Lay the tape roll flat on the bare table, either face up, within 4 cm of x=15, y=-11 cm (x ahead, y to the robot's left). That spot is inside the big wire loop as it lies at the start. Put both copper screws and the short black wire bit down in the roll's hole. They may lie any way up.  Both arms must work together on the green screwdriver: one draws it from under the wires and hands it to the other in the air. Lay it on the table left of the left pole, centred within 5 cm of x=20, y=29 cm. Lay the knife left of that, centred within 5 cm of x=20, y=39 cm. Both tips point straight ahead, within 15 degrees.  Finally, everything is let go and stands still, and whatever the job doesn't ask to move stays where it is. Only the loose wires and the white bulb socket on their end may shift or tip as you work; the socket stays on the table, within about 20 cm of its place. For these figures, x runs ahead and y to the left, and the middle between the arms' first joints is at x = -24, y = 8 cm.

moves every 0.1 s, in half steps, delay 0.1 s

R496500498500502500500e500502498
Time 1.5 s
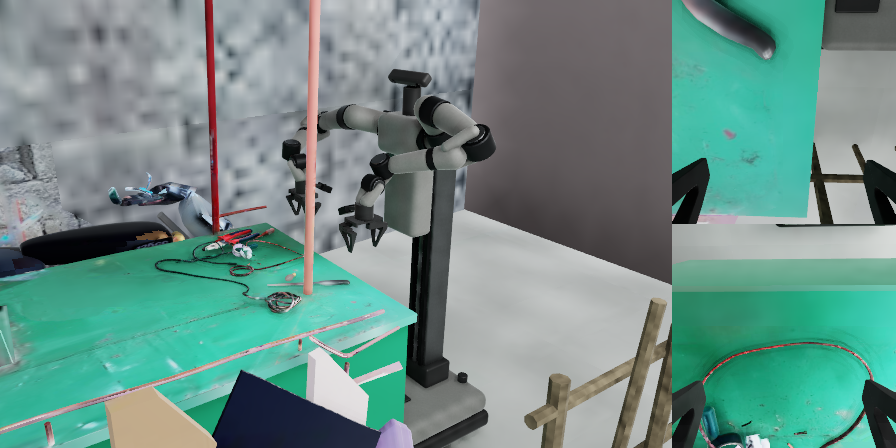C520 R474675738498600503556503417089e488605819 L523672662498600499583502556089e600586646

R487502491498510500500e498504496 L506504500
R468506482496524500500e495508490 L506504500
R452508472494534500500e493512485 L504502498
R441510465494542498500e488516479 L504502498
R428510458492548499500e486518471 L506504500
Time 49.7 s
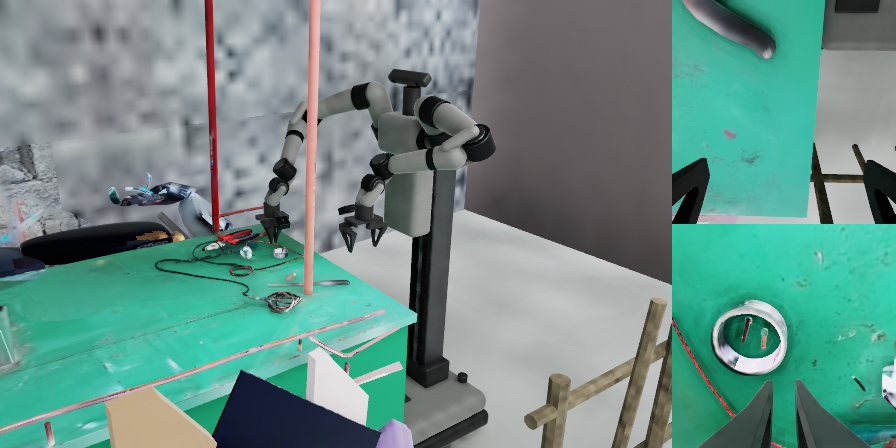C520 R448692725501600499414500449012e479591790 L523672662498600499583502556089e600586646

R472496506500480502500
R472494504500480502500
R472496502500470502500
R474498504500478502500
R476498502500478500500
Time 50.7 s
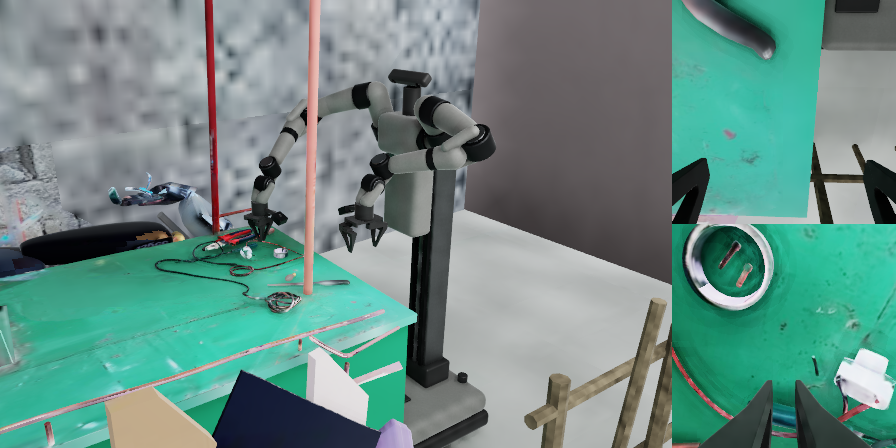C520 R437691728500600500444500417012e479589789 L523672662498600499583502556089e600586646

R478500496500478500500
R477504494500470500500
R482512495498480502500
R494524496500492500500
R500528494
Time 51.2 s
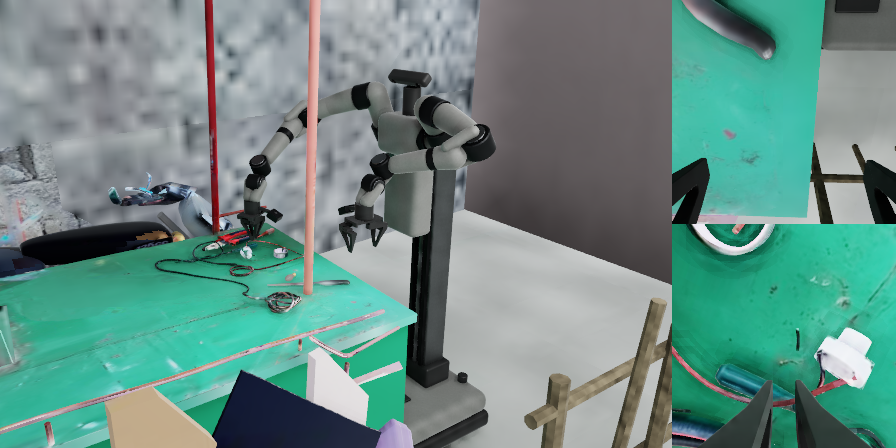C520 R431691729499600501461501408012e478591787 L523672662498600499583502556089e600586646

R499520490
R497514490
R497514490
R499516492
R499516490
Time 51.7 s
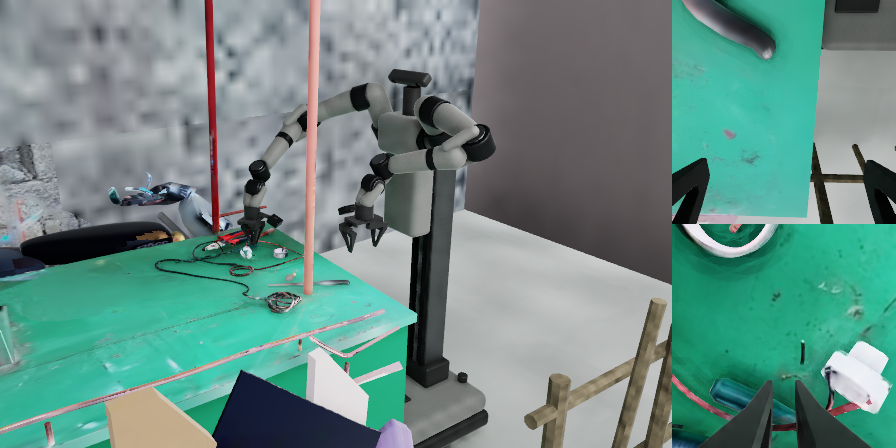C520 R431696729500600502461502408012e477594786 L523672662498600499583502556089e600586646

R497514492
R497512492
R499512492
R497508490
R497508488
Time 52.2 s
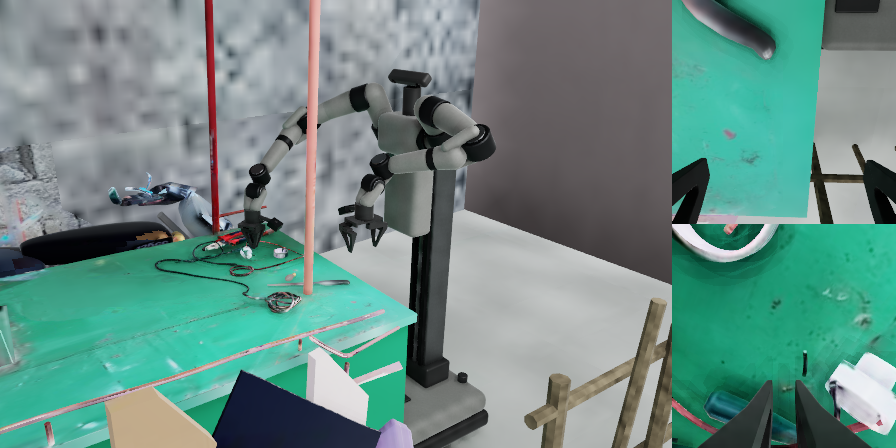C520 R431699729500600502461502408012e477596785 L523672662498600499583502556089e600586646

R497508488
R499510488
R499512488
R497510488
R497510490
